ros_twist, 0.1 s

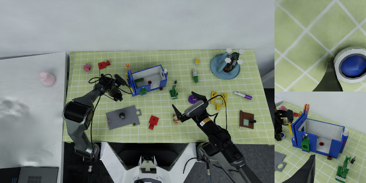R 215 -173 236, 80 46 -40, 53 -84 8, 100. L 321 190 13, 2 -1 -100, -69 -73 -1, 51. Camera -4 -1 999, 33 5 -94, 0 -100 -6

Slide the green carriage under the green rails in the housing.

right_twist: {linear: {x: 0.087, y: 0.107, z: 0.046}, angular: {x: 0.11, y: 0.41, z: 0.06}}
right_gripper: {position: 0.096}
left_twist: {linear: {x: -0.006, y: 0.000, z: 0.069}, angular: {x: 0.00, y: 0.00, z: 0.00}}
left_gripper: {position: 0.040}
